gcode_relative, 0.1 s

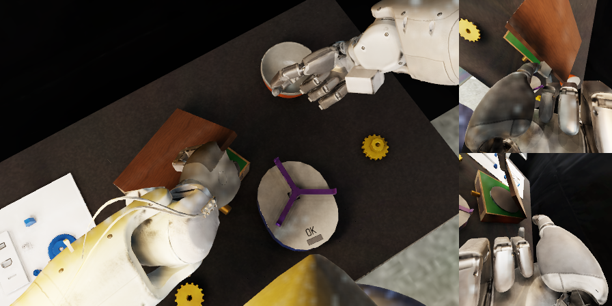R 487 -221 202, 10 98 -18, 2 18 98, 33, tips -45 -73 196, -41 -115 199, -22 -78 99, -2 -81 93, 16 -87 81. L 407 -31 190, 39 10 -92, 42 -90 8, 27, tips -43 78 190, -43 120 197, -20 79 100, 0 81 94, 18 85 83. Camera 222 31 955, 26 -15 -95, -50 -86 0

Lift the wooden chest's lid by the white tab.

T1 G91 G1 X0.0 Y0.0 Z0.0 A0.0 B0.0 C0.0 S35.0
T2 G91 G1 X6.4 Y2.9 Z7.3 A-0.2 B-0.7 C0.0 S20.8
